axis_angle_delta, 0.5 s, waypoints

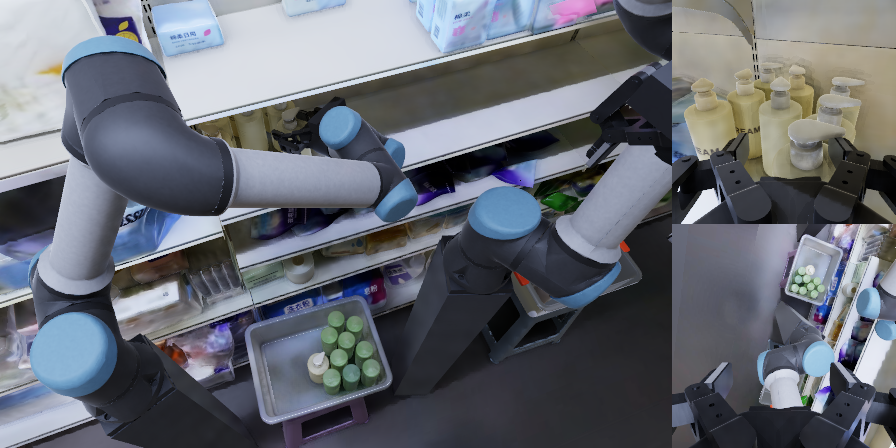R -196 -268 602, 10 -2 -99, 96 27 9, 85. L 408 -80 158, 81 51 -29, 53 -85 0, 70. Camera -327 66 939, 49 -17 -85, -34 -94 0

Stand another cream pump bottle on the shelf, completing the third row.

right position: 0.0 0.0 0.0; rotation: 0.77 0.62 -0.16 0.1
left position: 0.6 -1.5 -0.5; rotation: 0.96 0.26 0.10 0.4; gripper: 7.0
